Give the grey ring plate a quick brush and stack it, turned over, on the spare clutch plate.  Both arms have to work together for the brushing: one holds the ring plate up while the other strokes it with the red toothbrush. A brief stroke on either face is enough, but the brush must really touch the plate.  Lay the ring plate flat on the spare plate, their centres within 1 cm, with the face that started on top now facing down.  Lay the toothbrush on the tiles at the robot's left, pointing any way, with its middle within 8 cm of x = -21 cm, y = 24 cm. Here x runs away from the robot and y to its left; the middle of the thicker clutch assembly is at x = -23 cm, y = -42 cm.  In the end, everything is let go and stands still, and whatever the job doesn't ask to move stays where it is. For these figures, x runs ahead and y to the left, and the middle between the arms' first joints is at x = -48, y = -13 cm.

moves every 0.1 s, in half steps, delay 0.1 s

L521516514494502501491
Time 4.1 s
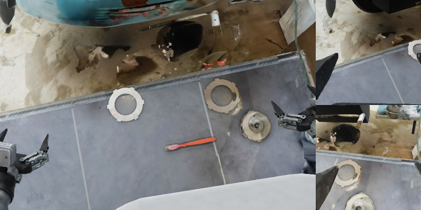C578 R582744314467559574591499541102e625653182 L422741288511559580599500487102e429658148

L541532530488504503491
L554532542488506503493
L552530544488508503489
L554534544488508503490
L550532541488506503492
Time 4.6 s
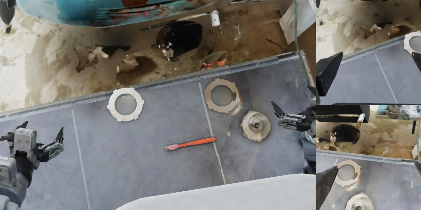C578 R582744314467559574591499541102e625653182 L431750295512568572599500484089e427666155

L550538537488506503488
L548540539488506503490
L548540539488506503493
L548540539486504503489
L548542539486504503491e489544569
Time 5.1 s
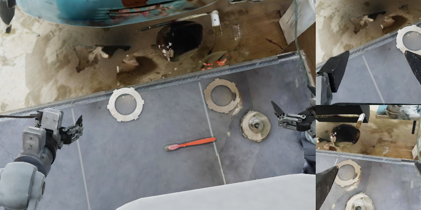C578 R582744314467559574591499541102e625653182 L442760303512577563598501479074e425678169

L548540539488506503493e487538571
L545544535485508505489
L544546537485506505490
L541544534487506505492e411492615
L537550532485508506489
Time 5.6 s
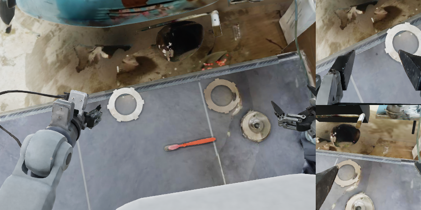C578 R582744314467559574591499541102e625653182 L454771312513585552597500476059e417685189

L537554530485508505490
L531548529487508505493
L516532518491504505500e478494572
L509528513493504505490
L505530511494504503490
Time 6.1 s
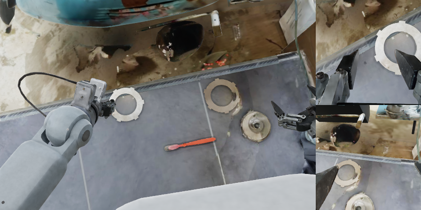C578 R582744314467559574591499541102e625653182 L462782317513590542596500472048e408684212

L509530509494502501493
L509524509494502501500e493494544
L507520507e489490543
L501514510498502504500
L498516504
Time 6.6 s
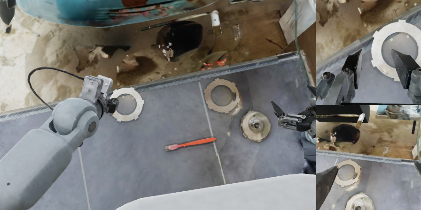C578 R582744314467559574591499541102e625653182 L465788319512592538595500470041e407684222

L504514504496502500500e490490533
L506514505e488486541
L495510510500502504500
L496506504
Le497496512
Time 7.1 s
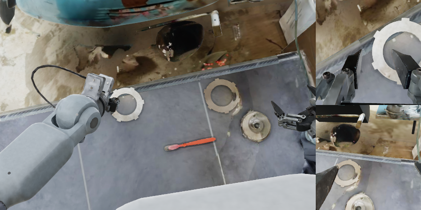C578 R582744314467559574591499541102e625653182 L465791320512593535595500469041e406683227

Le495494512
L498498504
L494500503
L496500502
hold
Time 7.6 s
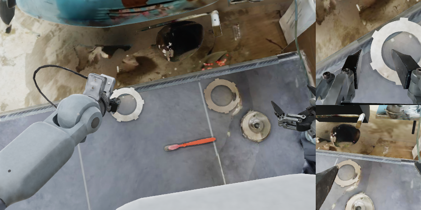C578 R582744314467559574591499541102e625653182 L466791320512593535595500469041e406682229

hold
L500524500
L502548500500502500500
L502548496
L500530498e499494528
L498512504e491486529
L496504504
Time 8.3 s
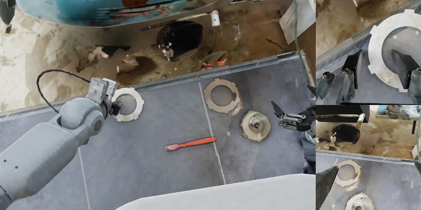C578 R582744314467559574591499541102e625653182 L467799320513593535595499468041e408683232

L492504501500500502460
L496504500500500502460
L494504499500500502470
L496502500500500502482
L496502500500500502481
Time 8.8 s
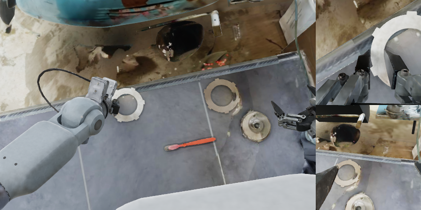C578 R582744314467559574591499541102e625653182 L467799320513593535595499468019e407682233

L496502500500500502481
R494492495495500514495 L504474496498500496490
R487484493491500525495 L513444495497498492490
R495488493494500519500 L514442501501498492490e469470507
R495488491492500521493 L528442503500498484490e467466511
